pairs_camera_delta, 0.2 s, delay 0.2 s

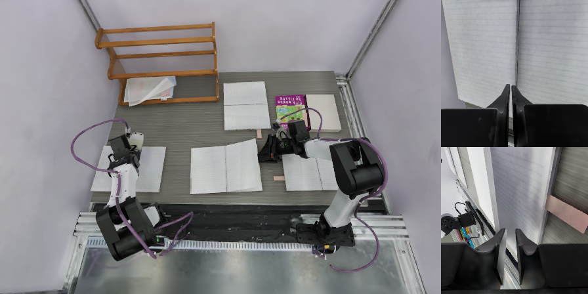R 154 47 989, -81 11 57, 57 37 73, 11. L -372 77 978, -31 -7 95, 93 17 32, 0. Camera 949, -5 -47 -88

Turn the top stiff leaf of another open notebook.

R: position x=+0 y=+1 z=-7 rotation rx=-0.7 ry=-1.1 rz=+0.6 grip=-1 | L: position x=+0 y=+0 z=+0
